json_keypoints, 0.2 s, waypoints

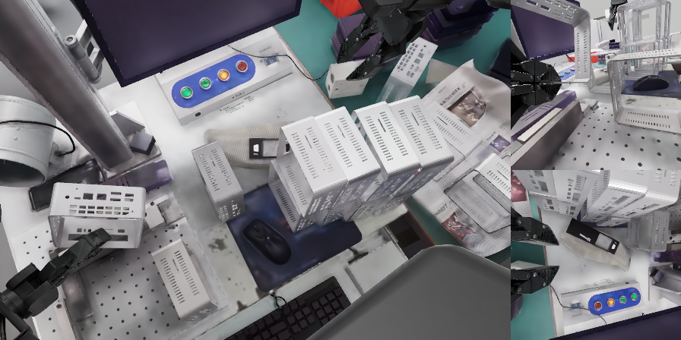R 472 -329 218, 16 37 -92, 99 -10 14, 35. L 423 222 125, 36 -86 -36, -2 38 -92, 3. Camera 157 50 811, 33 -19 -93, -49 -87 0
{"right": {"points": [452.5, -372.8, 328.0, 445.1, -326.2, 214.3, 499.2, -331.5, 221.9]}, "left": {"points": [380.0, 325.3, 168.6, 422.4, 226.3, 114.5, 422.8, 217.5, 135.9]}}

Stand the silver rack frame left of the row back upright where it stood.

{"right": {"points": [452.3, -372.8, 327.9, 445.6, -326.3, 214.3, 498.5, -331.6, 221.7]}, "left": {"points": [408.7, 311.4, 175.2, 448.5, 209.4, 125.0, 445.5, 201.4, 143.1]}}
